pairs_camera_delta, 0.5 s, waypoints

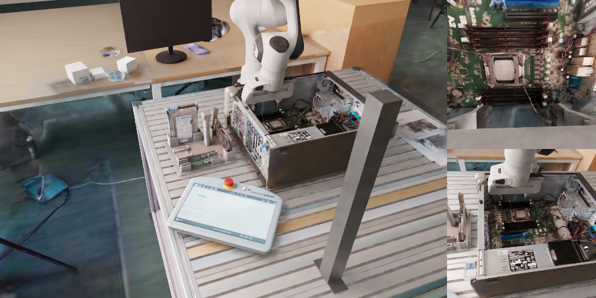R 164 -173 1404, -8 63 77, -95 19 -25, 76. Camera 812, 0 -80 -60

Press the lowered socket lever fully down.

position x=+27 y=-6 z=+6 rotation rx=+0.1 ry=+0.0 rz=-0.2 grip=+1
